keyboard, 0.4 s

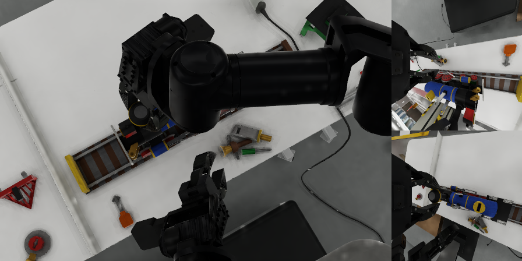R -103 895 223, -17 97 -16, 70 1 -72, 49. L 37 982 137, 17 81 56, -44 -44 78, 34. Camera 1101, 0 98 21, 100 0 0

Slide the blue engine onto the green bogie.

R> a1 z15
